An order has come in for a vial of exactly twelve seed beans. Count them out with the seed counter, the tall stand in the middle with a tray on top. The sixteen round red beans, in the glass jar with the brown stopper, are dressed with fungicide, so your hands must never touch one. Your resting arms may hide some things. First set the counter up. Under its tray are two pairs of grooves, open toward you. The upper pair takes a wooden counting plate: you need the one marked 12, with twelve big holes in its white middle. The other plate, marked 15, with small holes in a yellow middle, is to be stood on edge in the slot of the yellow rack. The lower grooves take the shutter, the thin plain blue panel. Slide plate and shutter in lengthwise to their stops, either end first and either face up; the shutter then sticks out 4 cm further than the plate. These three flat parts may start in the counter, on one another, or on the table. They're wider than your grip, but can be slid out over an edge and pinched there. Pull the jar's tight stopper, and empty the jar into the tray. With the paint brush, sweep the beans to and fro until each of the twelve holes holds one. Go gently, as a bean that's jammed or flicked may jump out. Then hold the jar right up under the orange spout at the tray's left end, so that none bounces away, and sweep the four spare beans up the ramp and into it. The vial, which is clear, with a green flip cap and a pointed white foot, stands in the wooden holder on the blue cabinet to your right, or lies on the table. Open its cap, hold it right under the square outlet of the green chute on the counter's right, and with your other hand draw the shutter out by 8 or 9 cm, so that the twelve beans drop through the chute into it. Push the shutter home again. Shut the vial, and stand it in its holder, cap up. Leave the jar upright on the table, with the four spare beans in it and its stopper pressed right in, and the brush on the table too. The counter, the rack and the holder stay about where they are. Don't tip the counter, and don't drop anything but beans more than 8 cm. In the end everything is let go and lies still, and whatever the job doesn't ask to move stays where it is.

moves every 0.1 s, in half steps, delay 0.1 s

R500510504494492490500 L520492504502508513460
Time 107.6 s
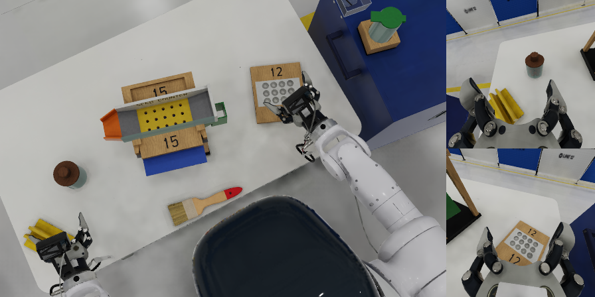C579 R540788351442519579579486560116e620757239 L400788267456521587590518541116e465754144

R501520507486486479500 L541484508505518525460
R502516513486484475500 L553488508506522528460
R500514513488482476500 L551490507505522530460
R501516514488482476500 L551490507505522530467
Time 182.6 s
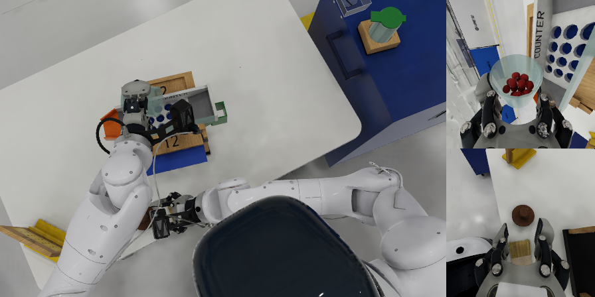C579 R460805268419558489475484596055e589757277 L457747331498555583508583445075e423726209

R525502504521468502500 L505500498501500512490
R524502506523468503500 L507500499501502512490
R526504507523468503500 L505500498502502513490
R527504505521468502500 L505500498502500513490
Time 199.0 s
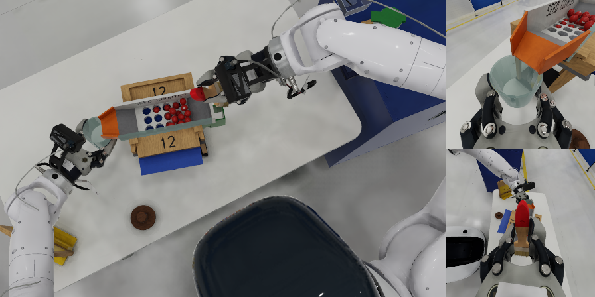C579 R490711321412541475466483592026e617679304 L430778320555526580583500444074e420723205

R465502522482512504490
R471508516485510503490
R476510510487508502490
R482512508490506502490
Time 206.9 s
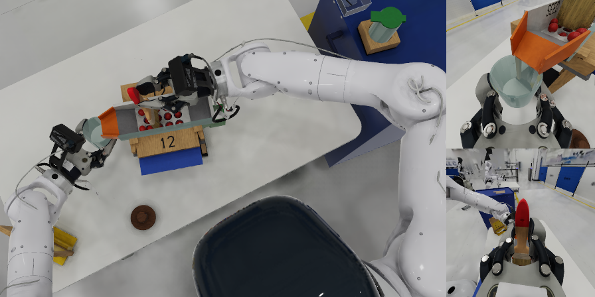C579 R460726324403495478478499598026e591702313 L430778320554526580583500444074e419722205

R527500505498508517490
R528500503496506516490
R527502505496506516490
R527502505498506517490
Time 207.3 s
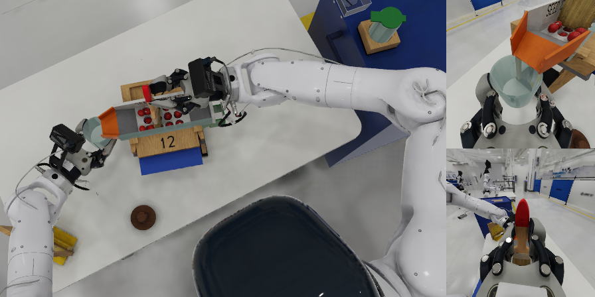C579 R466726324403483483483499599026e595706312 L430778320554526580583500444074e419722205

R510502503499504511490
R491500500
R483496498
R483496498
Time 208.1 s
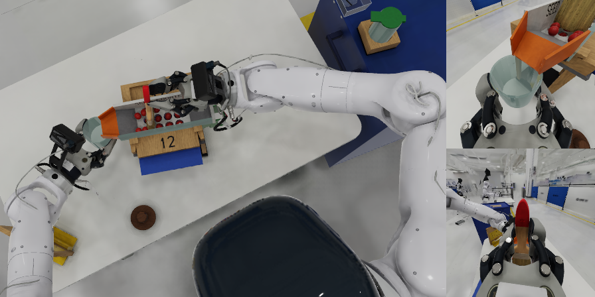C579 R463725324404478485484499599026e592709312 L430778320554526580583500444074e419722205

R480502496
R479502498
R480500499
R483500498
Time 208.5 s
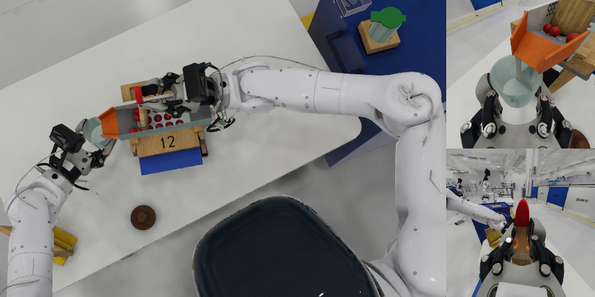C579 R459726323404478484484499599026e589710312 L430778320554526580583500444074e419722205

R485500499501500498490
R485500499
R485496499
R483496498
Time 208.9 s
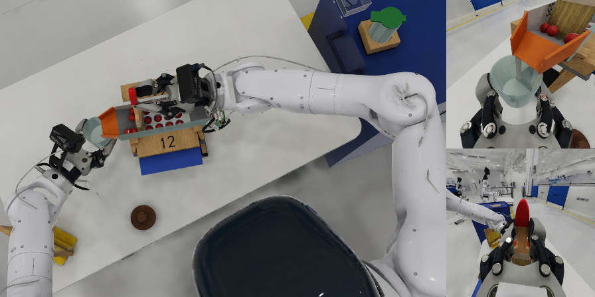C579 R457726322403479484484499599026e587710312 L430778320554526580583500444074e419722205

R489496499
R496496500
R499498502
hold
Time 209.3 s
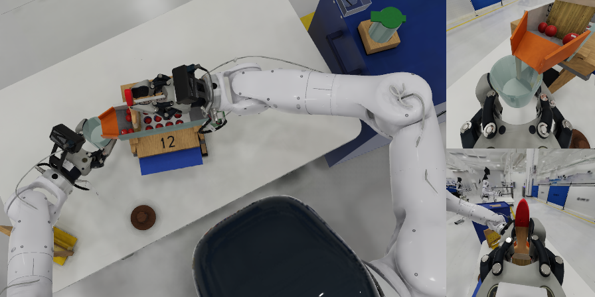C579 R455726322403479484484499599026e586710312 L430778320554526580583500444074e419722205

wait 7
R494496499
R488494498501502498490
R483494498
R482494495500500496490
R482494495
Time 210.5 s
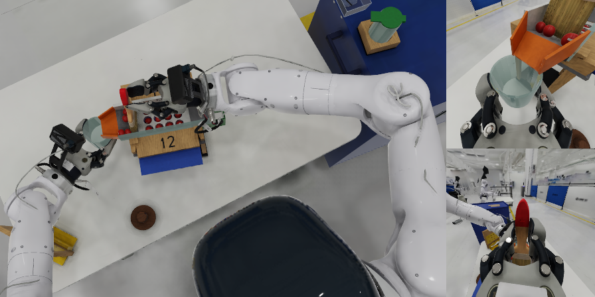C579 R452725322403481485485498599026e584710312 L430778320554526580583500444074e419722205

R482492495
R482494495501500498490
R481494497
R481492497499500497490
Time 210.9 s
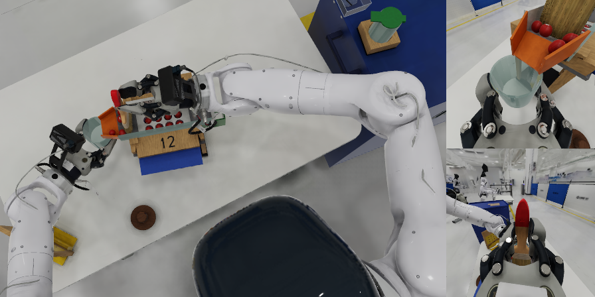C579 R449723321403482485485498599026e582709312 L430778320554526580583500444074e419722205

R481494497
R489496499
R489500499
R488500498
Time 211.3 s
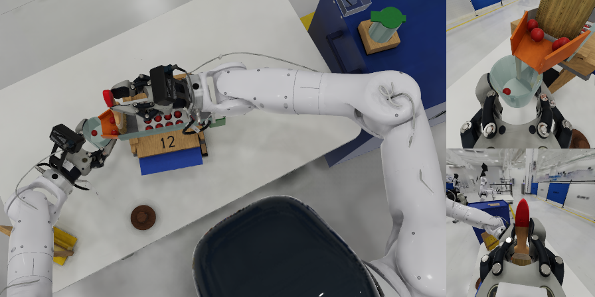C579 R446722321403483485485498599026e579708312 L430778320554526580583500444074e419722205

R488500496
R489500499501500498490
R487500500
R489498499
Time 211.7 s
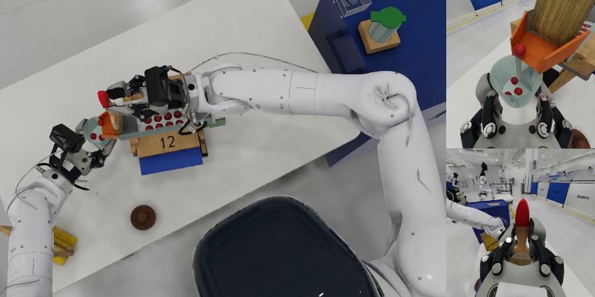C579 R443722320403483485485498599026e578708312 L430778320554526580583500444074e419722205

R495500497
hold
hold
hold
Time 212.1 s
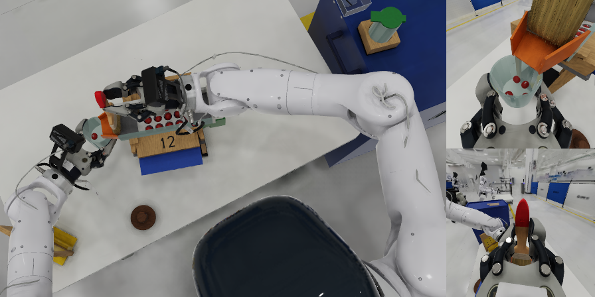C579 R443722320403483485485498599026e577708312 L430778320554526580583500444074e419722205

hold
hold
hold
hold
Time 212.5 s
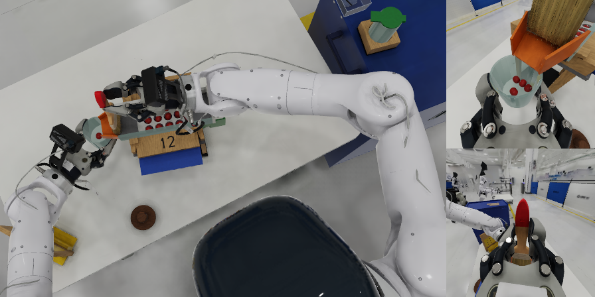C579 R443722320402484485485498599026e577708312 L430778320554526580583500444074e419722205

hold
hold
hold
hold
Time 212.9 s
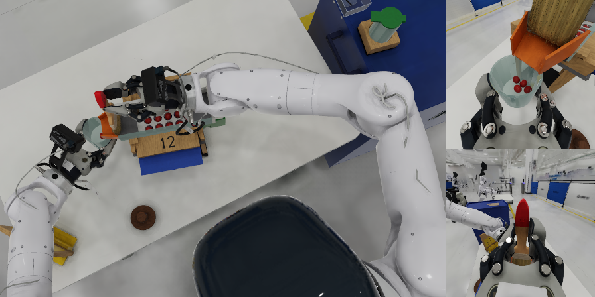C579 R443722320402484485485498599026e577708312 L430778320554526580583500444074e419722205

hold
hold
hold
hold
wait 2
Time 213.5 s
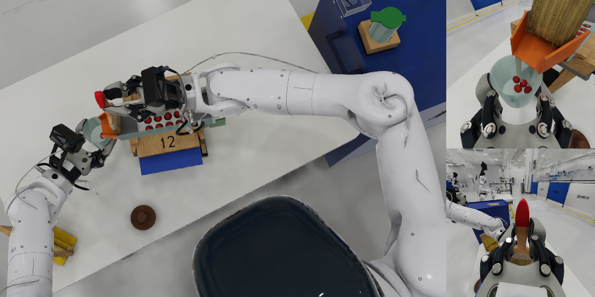C579 R443722320402484485485498599026e578707312 L430778320554526580583500444074e419722205

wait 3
R508472502497502496490
R515442501497504494490
R519428503497504496490
R539458503490510488490
R562488503486518479490
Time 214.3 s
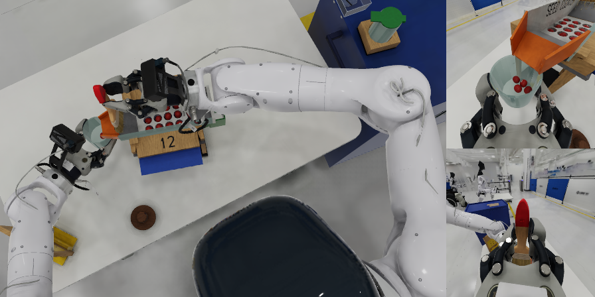C579 R447713320401490491490504599026e585703313 L430778320554526580583500444074e419722205

R572494500484520475490
R573494496483518477490e585488489
R572492497484518478490e581492484 L489504487
R572496500483520477490 L477506474
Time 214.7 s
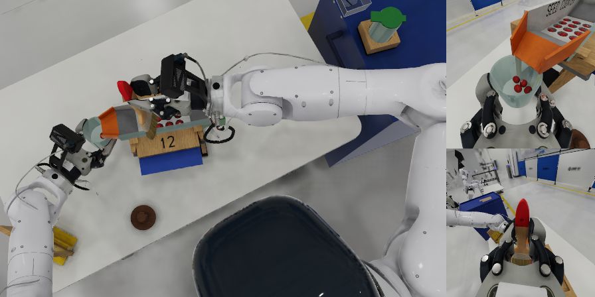C579 R461714321401509506507517598026e601698311 L430778320555525580582500443074e419721204

R572500502483520477490 L472510463497498501490
R571504504484520478490 L475508457495496502490
R569514507484518478490 L491502457494494503490
R566518508484518478490 L501498455491492504490
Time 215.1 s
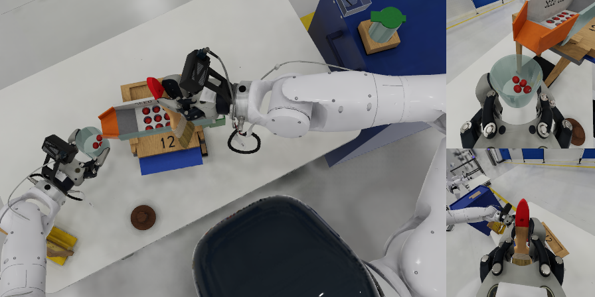C579 R476716321405528517525527593026e613695308 L425779312552528581584500446074e416719197

R561528512484518478490 L511494454492492502490
R557532512485516481490 L512492456492492502490
R551542518487516482490 L512492456491492504490
R549548519487516482490 L512492456491492504490
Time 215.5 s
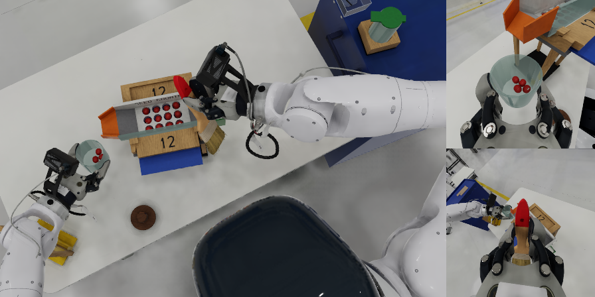C579 R487724324414544525541532586026e620695304 L427778304545535582588499452074e412715185

R542554520488514484490e516516491 L512490456491490504490
R539554521489512487490e514520491 L512492456491490504490
R539558521489514487490 L513494455494490503490
R539558525490514485490 L508496455494490503490
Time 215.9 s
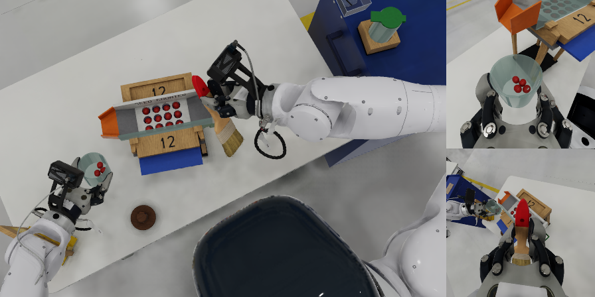C579 R495734328421555529552534579026e623697303 L428777296537541583591499459074e411710175

R538562522488512484490 L509502453492490502490
R538562522488514484490 L508504455494488503490
R538560522490514485490 L508510455495488502490
R538560522490512485490 L507514454496486503490
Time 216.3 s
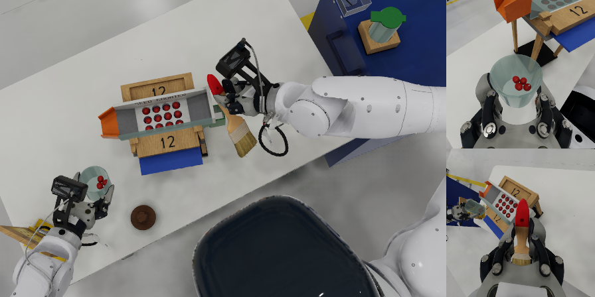C579 R502746332430565530562534571026e624698302 L429777287529545584595500467074e411707166

R540562523487512486490 L503520456497486501490
R540562523487514486490 L505522457500486500490
R540562523490514485490 L501526460502484501490
R538560522490512485490 L503528461503486499490
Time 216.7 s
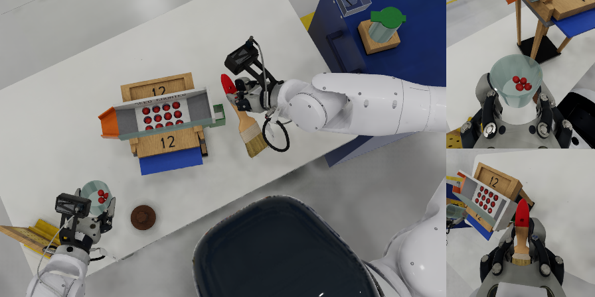C579 R510758336440574530571532562026e624699302 L429781279518545587598501479074e412706160

R539562521488512484490e497520501 L502532462503486499490
R539562521488514484490e495520502 L496534464503484499490
R536560522489514487490 L498536465505486498490
R536558522490512485490 L497538467507486499490
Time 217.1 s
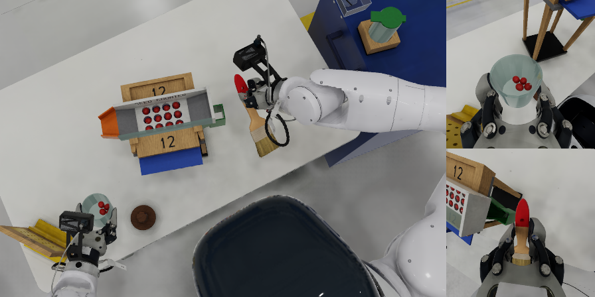C579 R517770340450582529579530553026e623702302 L428786273509541591599502490074e413707158

R539560521488512484490 L496542469505486498490
R537560520490512485490 L496540469505486498490
R539562521490512485490 L494540469505484498490
R538562518488512484490 L495540470505484498490
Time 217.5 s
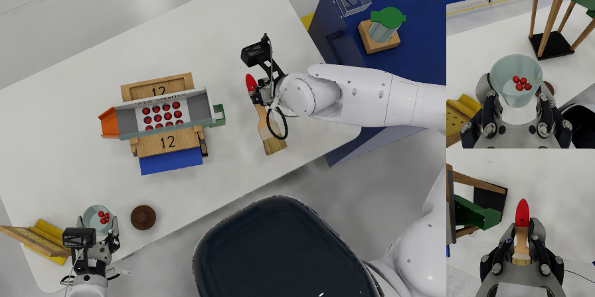C579 R525782344462589526586525544026e620704303 L426793267498535594600501501074e414710159

R539560521488514484490 L497540471505486498490
R539560521490512485490 L496540469505486498490
R539562521490512485490 L495540468506486501490
R539562521488512484490 L496540469506486501490
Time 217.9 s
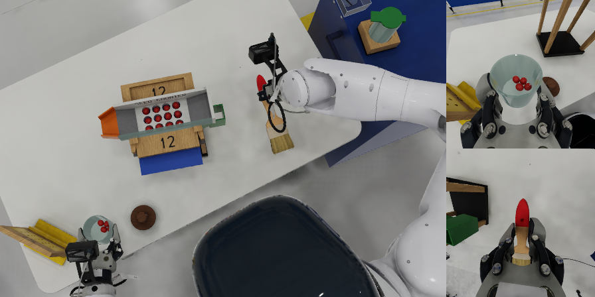C579 R532794348473594521592519534026e616706305 L424800262488530595599501512074e415716160

R539560521488514484490 L497542471505486498490
R539560521490514485490e477526506 L496542473505486498490
R540562519490512485490e475528505 L497544480503492499490
R535558519490512488490 L499542488502496501490e517536502
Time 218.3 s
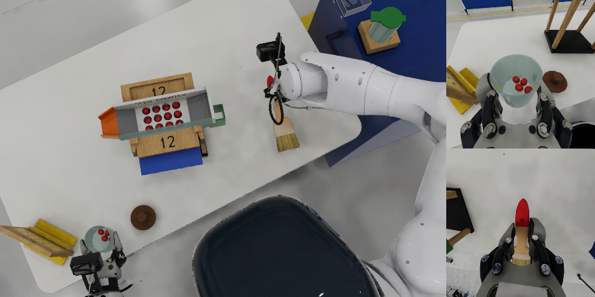C579 R540806351485598515596511525026e611710307 L424808257480526594598499521074e417722162

R522536514495506493490 L498526495e513526498
R512532507496504495490 L499522497
R507536504 L500520500
R508538502 L500520500
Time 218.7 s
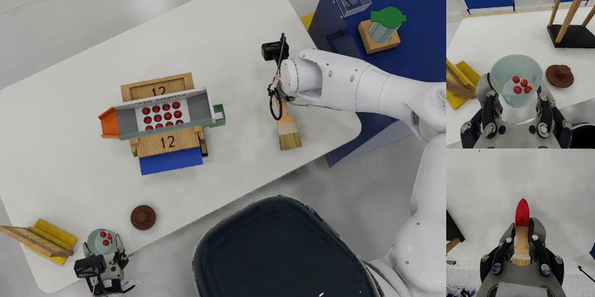C579 R542813353489599512597509521026e608713307 L423813257479526594598500522074e419727163

R508530502499502497490 L500516500
R505518503 L500510500
R502516501 L500506500
R502516501 L500506500
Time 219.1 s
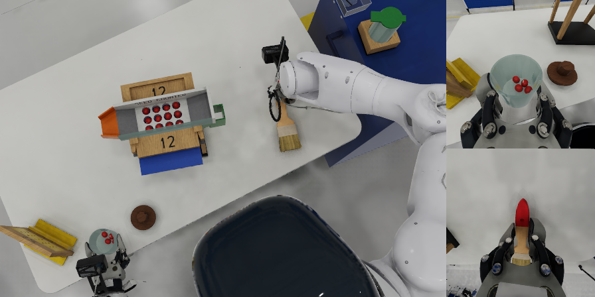C579 R543818354490599512598508520026e606716307 L424815257479526594598500522074e420729164

R502518501 L500508500
R501516503 L500508500
R502516501 L498508499
R502514501 L498506499
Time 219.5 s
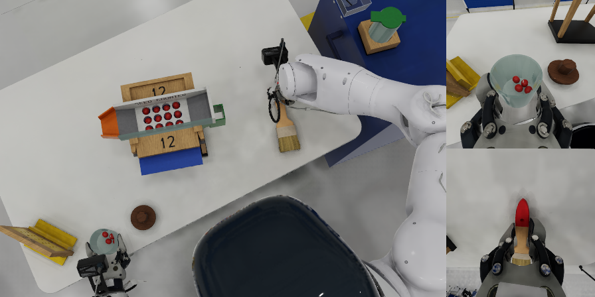C579 R543821353490599512598508520026e605717307 L424817257479526594598500522074e420730164

R504508502
R504504502
hold
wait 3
R502502501501500498540 L500500500500500500526
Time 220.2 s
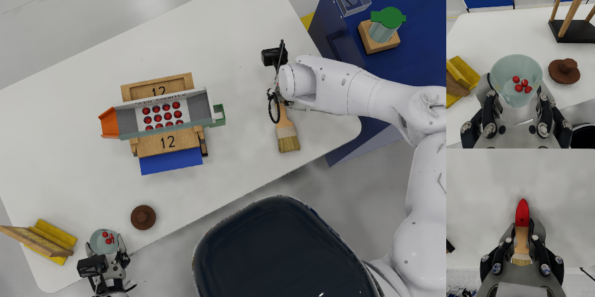C579 R543822353490599512598508520026e604718307 L423817257479525594598500522074e421730164

R502500501500500500540 L500500500500500500527
R500500500500500500540 L500500500500500500523
R499500502500500500539 L500500500500500500506
R500500500500500500525
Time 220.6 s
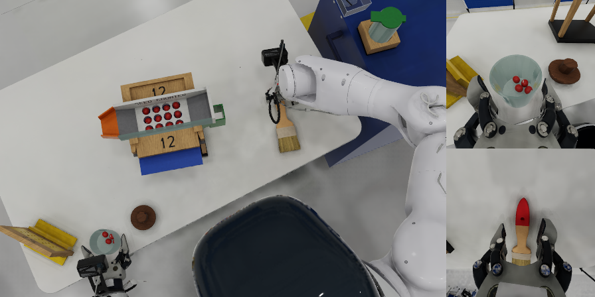C579 R543822354490599512598507520077e604718307 L423817257479526594598500522099e421730164

R500500500500500500513
hold
hold
hold
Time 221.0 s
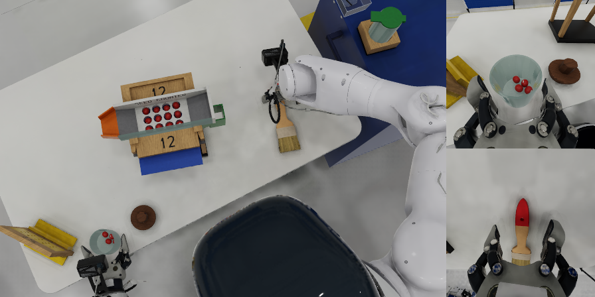C579 R543822354490599512598507520090e605717307 L423817257479525594598500522099e421730164

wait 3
R503470499503500499500
R506440501
R506422506506502501500
R504450505
R518458505516504500500 L505496482
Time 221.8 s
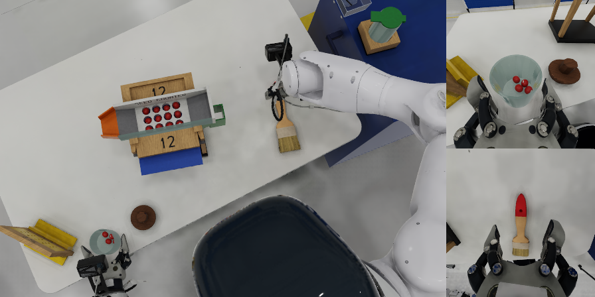C579 R545811354491598515598506519090e611712306 L423817257479525594598500522099e421730164

R539452507526508498500 L510490464
R531460505521506500500 L508494468
R534462504523506499500 L508494464
R545456506530508498500 L511488458
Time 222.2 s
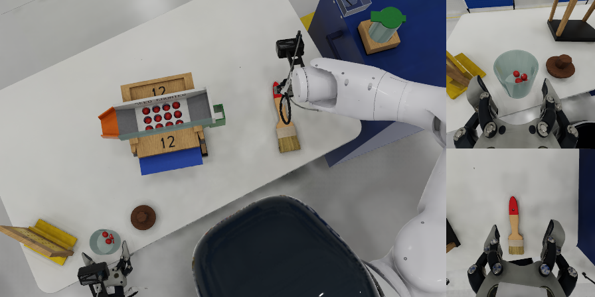C579 R552802356494594533599502514090e619709303 L425815251479525595598500522099e420728161

R534470500519506499500 L509494466
R530472498519506499500 L513494471496500498500
R542458506530510498500 L517490464
R532472499519506499500 L513494471
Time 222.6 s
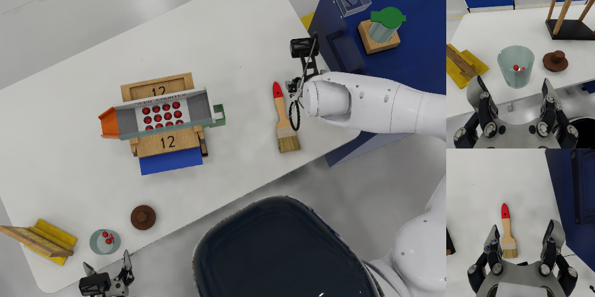C579 R560795357497586551600499508090e626706299 L427813244479526594598499522099e420726158

R534470500520506497500 L526496485493496496500
R545456508530510498500 L540492492490494493500
R537468504520506497500 L534494496495498493500
R535470503520506497500 L531498501492498494500
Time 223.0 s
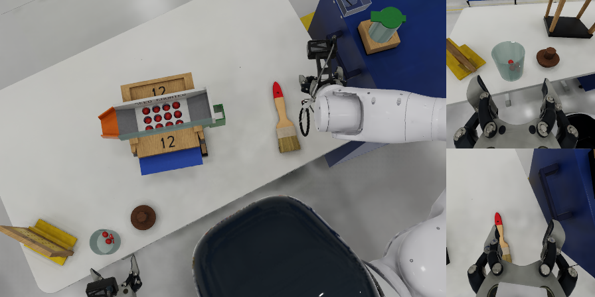C579 R567788357501578563600496503090e630699297 L433812242478530593597497524099e420724156

R544458510530510498500 L540500506488494493500
R555458511533510497500 L552494512489494492500
R557460512533510497500 L553494515490496490500
R558464515533512497500 L550492520489494492500
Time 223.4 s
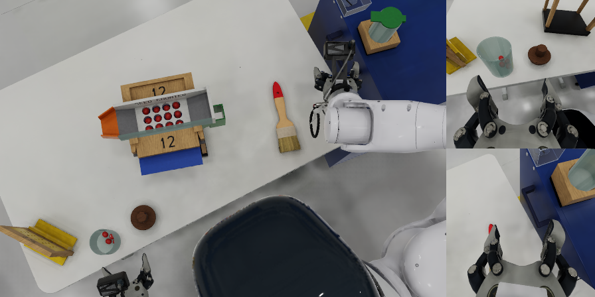C579 R577779361507560580600495495090e634698294 L441812244476540588596495529099e420725157

R558470515533512497500 L549492524488494493500e508516502
R558472519533512497500 L543490534488496493500e506516506
R562474524533514497500 L531490539487494495500
R558478524530512498500 L519486544489496499500
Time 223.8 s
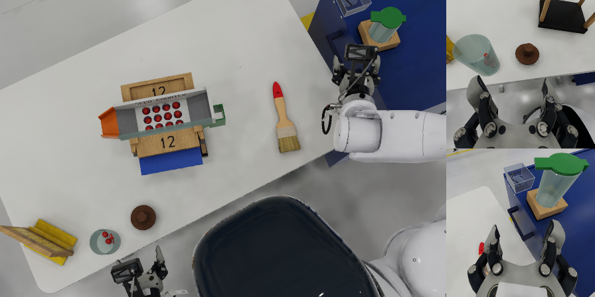C579 R588772365516537591599496485090e637699291 L449812249473550582594495533099e421727159

R548484521526510498500 L510486544493498501500
R540488519521508500500 L504490536493498501500
R521494511510504498500 L502492522
R516494508510504498500 L502492517
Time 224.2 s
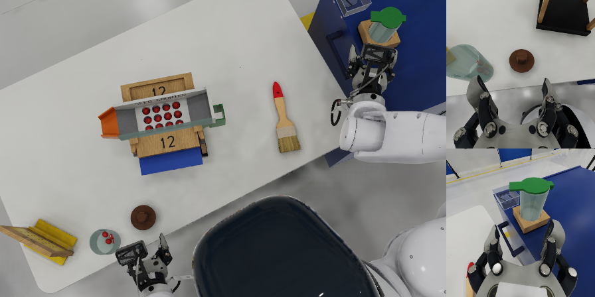C579 R596769369521524595598498479090e636701291 L450810256472554579594497535099e420729163

R518490509512504499500 L500496516497500501500
R519494508510504498500 L502496517495500502500
R514492508509502500500 L501494514
R512494507507502499500 L502496513e504506500
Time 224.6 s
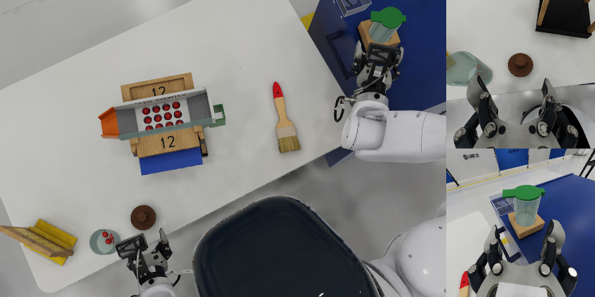C579 R599767370523517596597499477090e636701292 L450809259472556578594499535099e420730165

R514494508507502499500 L502498510497500501500e504508500
R512496507507502499500 L502500510
R511494506507502499500 L502498510497498501500
R507498504 L500496509
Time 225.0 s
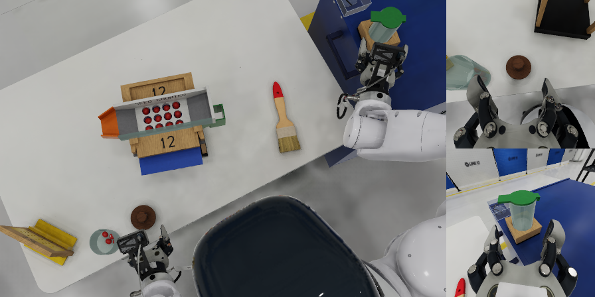C579 R602766371524512596597500475090e636701292 L451809260471557577594500535099e421731166

L500496504
hold
hold
hold
R502502522 L494510515500500500460
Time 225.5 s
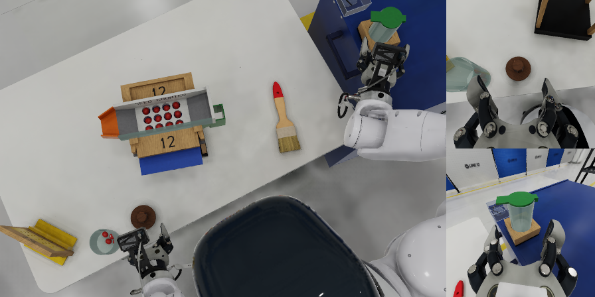C579 R602766372525511596597500475090e635702292 L451809261471557577593500536099e421732167

R507506542 L489520528500500500460
R504500534 L489516521500500500462
R504498527 L491514518500500500481
R505502530 L492514519500500500493
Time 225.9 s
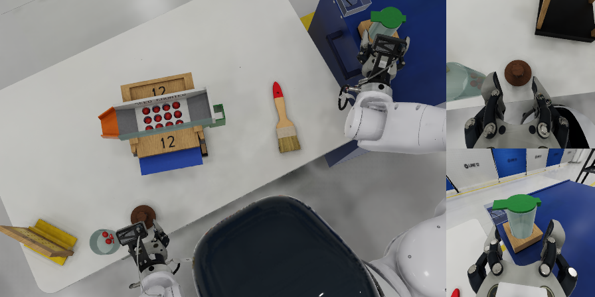C579 R603767378525512596597500475090e634702294 L449812265471557577593500535051e421733169

R506500531 L491514520
R504500522 L492510514
R502500517 L493508512
R503500515 L494508511e508510498
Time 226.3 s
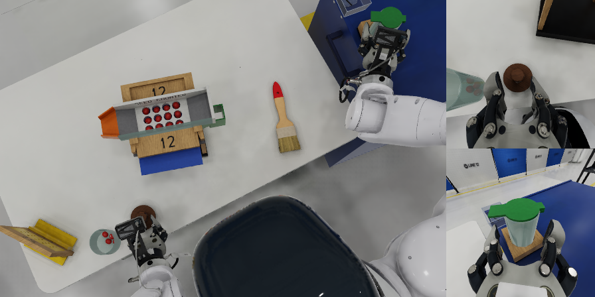C579 R604768383525511596597500475090e632702295 L448814268471557577593500536050e422735171

R503498515 L496508512e509512496
R503498515 L496510507
R502500517 L495510509
R502500513 L496508507
